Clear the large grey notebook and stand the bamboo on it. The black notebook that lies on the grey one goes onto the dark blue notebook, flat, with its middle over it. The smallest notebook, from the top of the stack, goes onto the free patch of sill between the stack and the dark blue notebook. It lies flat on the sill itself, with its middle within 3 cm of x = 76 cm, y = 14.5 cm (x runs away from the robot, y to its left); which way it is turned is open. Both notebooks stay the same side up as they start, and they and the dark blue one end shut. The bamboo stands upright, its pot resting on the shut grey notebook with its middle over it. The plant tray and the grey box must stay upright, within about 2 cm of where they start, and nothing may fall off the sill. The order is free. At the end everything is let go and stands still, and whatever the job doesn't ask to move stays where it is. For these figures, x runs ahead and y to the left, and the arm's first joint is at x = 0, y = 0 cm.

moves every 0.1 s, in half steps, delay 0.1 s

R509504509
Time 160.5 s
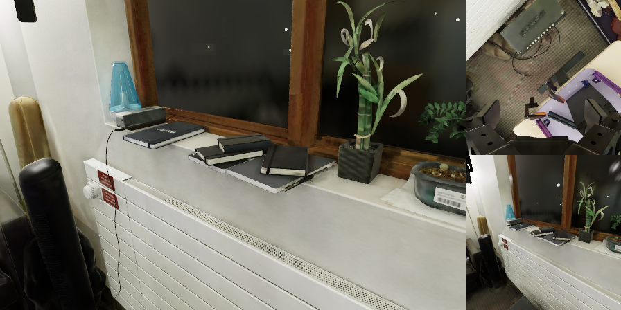C520 R431494357497600498511499401085

R519510519500498497500
R542522544501496494500
R559532561503494493500
R581544584503492493500
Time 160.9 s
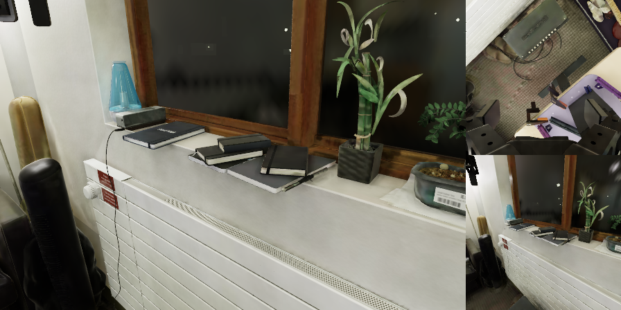C520 R436496362500600499513499401085

R593550593501492492500
R598552601502492489500
R598554601502492489500
R598552601503490490500
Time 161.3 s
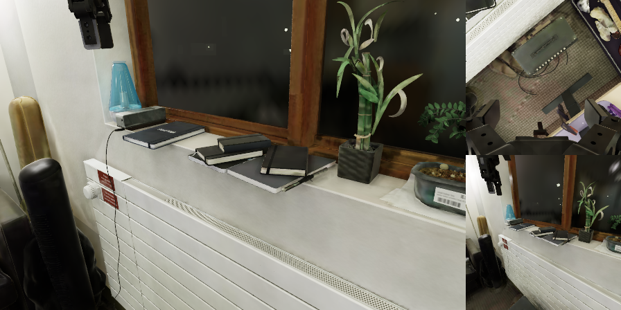C520 R452505378506600501517500402085

R598554601503490490500
R598552601503492490500
R598554601502492489500
R598554601502492489500
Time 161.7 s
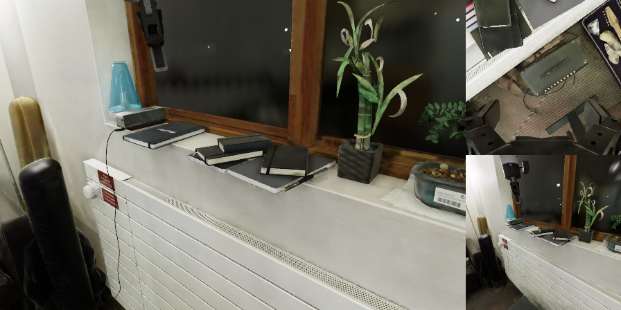C520 R471514397512599503523500403085

R598556601502490489500
R595558597501492492500
R593562593501492494500
R579566578502496496500
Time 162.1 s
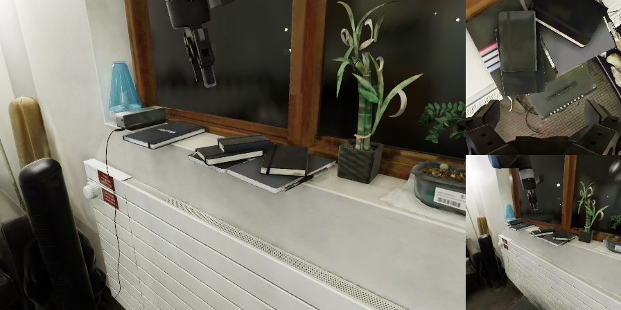C520 R489523415518598505528500404085

R569568568
R546556546
R532544534
R516528518
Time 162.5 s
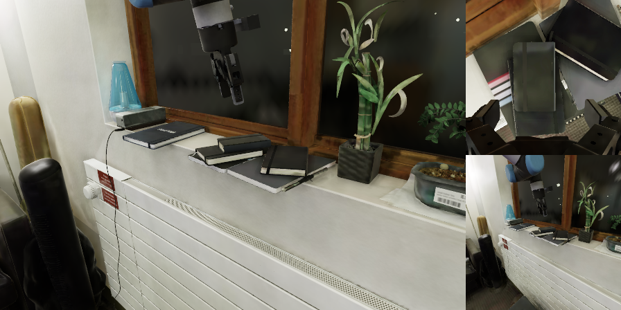C520 R501534426520598507529501404085

R511520512
R504510505
R500506503
R498504501
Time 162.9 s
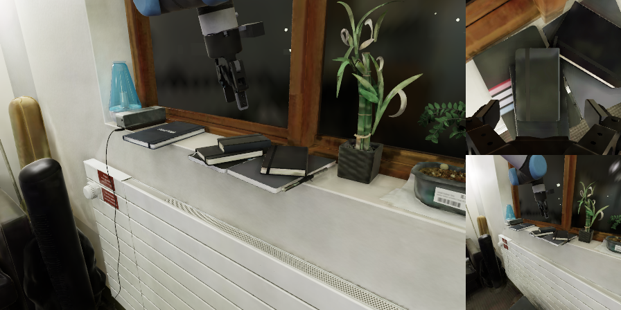C520 R503536428519598507529501404085

R498504501
hold
hold
hold
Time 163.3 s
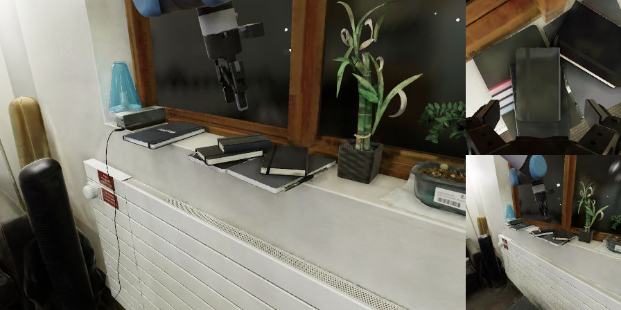C520 R502537428519598506529500404085

hold
R501514502
R504528505
R507556510499498498500
R508574511
R510584510
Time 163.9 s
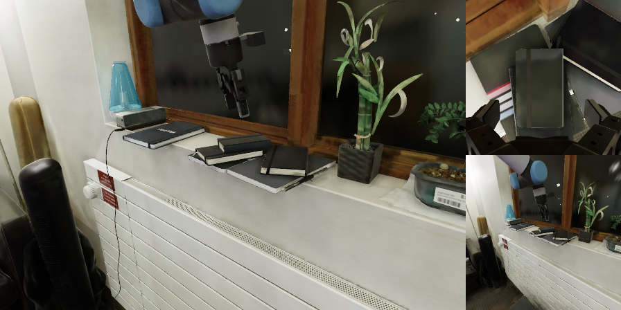C520 R503543430520598506530500405085

R510578510
R507564507
R507552503
R506532501
